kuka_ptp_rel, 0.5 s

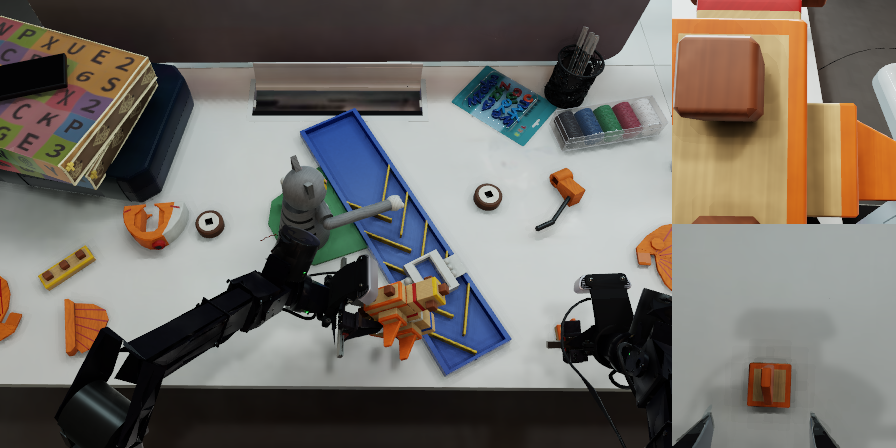R joints -22 65 40 -35 -13 -21, 266 -367 77, 50 3 -87, 4 -100 -1, 45. L joints -34 108 64 -3 54 30, 287 -54 94, -12 -90 -42, -98 3 20, 31. Camera 5 1 938, 47 2 -88, 0 -100 -2

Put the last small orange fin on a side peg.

R: PTP_REL {A1 3.05, A2 2.87, A3 -1.64, A4 5.47, A5 3.28, A6 3.96}
R: GRIP(27.6)
L: GRIP(0.0)
